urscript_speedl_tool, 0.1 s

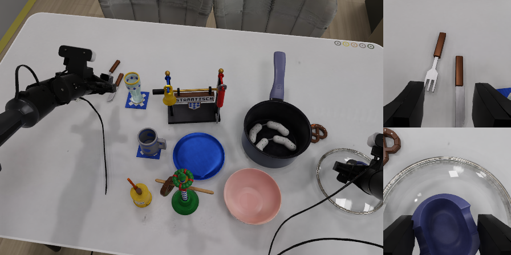R 388 625 230, 20 86 48, 91 2 -41, 51. L -255 613 507, 16 66 73, 97 3 -24, 40. Camera 698, 0 87 50, 100 0 0

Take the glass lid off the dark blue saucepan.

speedl(in_tool([-0.023, 0.000, 0.026, 0.01, 0.03, -0.01]), a=5) # right
rq_move(224) # right
speedl(in_tool([0.005, 0.016, 0.001, -0.03, 0.00, 0.01]), a=5) # left
rq_move(132) # left
